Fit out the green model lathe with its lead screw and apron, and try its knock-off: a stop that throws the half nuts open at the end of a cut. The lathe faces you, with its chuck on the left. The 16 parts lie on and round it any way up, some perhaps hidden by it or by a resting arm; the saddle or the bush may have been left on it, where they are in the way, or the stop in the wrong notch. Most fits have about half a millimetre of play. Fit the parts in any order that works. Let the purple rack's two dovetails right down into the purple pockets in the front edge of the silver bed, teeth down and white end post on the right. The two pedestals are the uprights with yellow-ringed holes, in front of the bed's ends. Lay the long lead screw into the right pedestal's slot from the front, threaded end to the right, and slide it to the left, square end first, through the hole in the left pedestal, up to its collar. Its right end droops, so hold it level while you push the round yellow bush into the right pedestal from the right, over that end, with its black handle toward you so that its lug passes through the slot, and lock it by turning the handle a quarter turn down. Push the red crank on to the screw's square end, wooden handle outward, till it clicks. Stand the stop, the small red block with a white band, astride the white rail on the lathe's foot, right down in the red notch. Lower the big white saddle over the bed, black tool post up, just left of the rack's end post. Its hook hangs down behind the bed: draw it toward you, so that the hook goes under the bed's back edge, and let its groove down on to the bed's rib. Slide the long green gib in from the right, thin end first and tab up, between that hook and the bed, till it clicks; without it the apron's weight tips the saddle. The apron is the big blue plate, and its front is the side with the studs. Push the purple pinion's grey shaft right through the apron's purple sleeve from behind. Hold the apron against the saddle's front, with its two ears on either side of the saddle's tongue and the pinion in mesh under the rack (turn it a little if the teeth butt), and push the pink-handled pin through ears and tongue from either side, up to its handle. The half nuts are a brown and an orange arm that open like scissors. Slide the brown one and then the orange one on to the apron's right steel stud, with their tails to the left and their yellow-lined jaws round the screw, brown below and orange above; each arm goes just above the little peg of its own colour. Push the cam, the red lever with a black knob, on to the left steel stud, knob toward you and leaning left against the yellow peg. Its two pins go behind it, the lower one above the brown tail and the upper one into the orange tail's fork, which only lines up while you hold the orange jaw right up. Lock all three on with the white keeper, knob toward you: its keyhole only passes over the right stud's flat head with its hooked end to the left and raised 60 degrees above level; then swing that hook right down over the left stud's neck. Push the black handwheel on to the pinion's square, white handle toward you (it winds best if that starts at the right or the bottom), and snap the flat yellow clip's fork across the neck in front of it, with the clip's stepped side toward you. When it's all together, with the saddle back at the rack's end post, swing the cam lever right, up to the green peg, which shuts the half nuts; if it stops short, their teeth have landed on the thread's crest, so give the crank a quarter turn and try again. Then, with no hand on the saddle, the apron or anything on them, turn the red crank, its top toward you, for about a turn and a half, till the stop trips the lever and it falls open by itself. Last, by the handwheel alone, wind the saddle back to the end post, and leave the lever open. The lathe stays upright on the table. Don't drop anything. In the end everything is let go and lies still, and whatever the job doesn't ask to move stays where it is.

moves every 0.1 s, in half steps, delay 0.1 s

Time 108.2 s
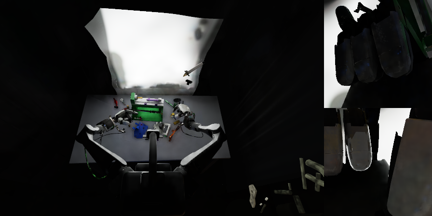C560 R532815421408535516483500401034 L455781392571430493541533585089

R500516500
R498516500
R498510500
R498504500
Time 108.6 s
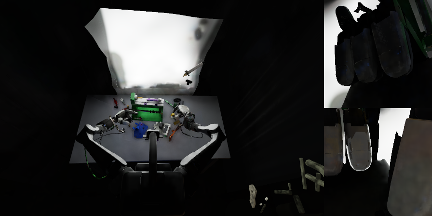C560 R532818421408535516483500401034 L455781392571430493541533585089

hold
hold
hold
R500500500500500500464
R500500500500500500464
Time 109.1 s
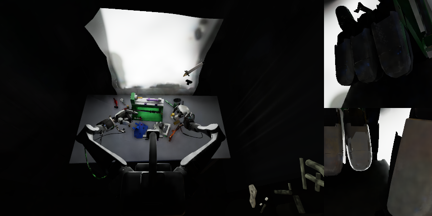C560 R532818421408535516483500401024 L455781392571430493541533585089

R500500500500500500478
R500500500500500500484
R500500500500500500484
R500500500500500500484
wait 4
R498476500
R498450500
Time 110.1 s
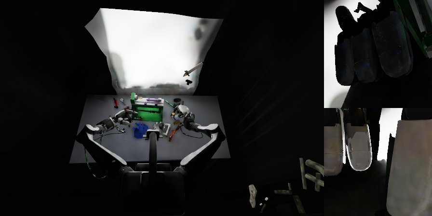C560 R532818421408536515483500401021 L455781392571430493541533585089

R509444483500492502490
R524450470500484502490
R544474453500476498490
R554492446500472496490
